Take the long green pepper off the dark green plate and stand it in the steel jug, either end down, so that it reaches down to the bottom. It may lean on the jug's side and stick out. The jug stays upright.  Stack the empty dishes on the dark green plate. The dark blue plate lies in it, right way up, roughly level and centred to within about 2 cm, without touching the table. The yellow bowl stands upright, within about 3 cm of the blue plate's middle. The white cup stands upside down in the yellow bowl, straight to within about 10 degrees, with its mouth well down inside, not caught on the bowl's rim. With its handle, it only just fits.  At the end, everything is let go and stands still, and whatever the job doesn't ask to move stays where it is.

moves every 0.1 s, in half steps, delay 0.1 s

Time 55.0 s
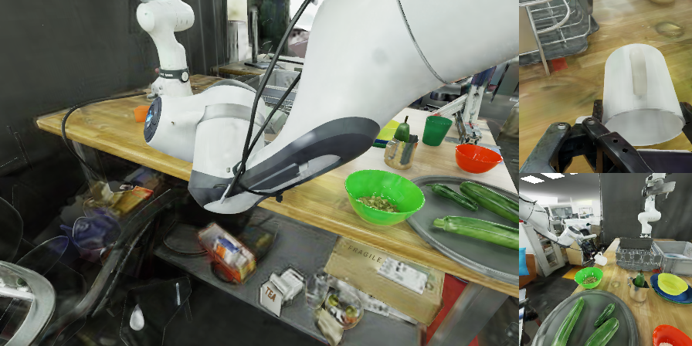C532 R522584391567553551561499421072e565494293

hold
hold
hold
hold
hold
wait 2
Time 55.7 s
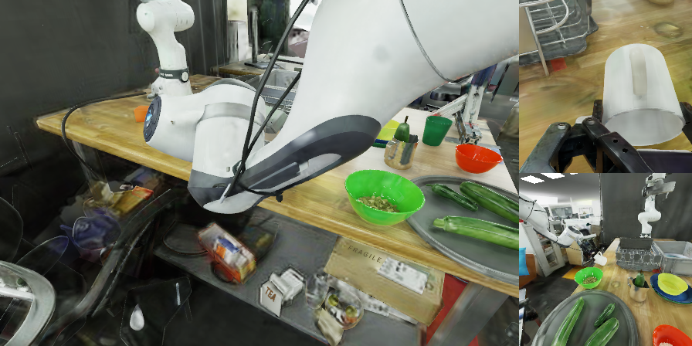C532 R522584390567553551561499421072e565494293

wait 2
R498508502
R497512503
R498522502500504500490
R497532503
R497540503500506500490
R495544503
R495538503
R494532501
R496524501
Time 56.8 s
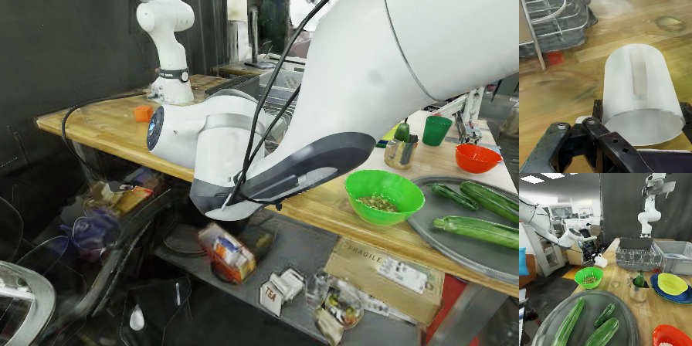C532 R523588391567553551561498421072e565497294

R496518499
R496514499502506502490
R495512497502506502490
R497512497500506502517
R498512498500506502517
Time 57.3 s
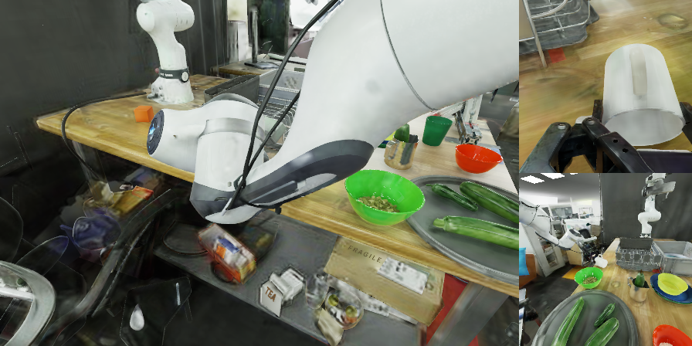C532 R523589391568553551561499421072e565499295

R494510499500504502517
R484504501501502504511
R478498501
R477492499
R483490498
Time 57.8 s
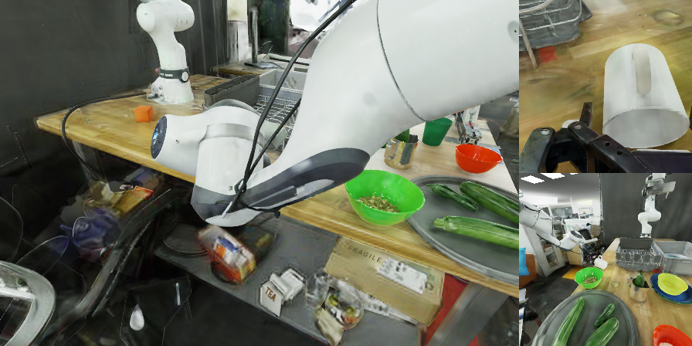C532 R524592391569553549558499419089e566502297

R491494498
hold
hold
R504500499
R504500499
R504500499
R504500499
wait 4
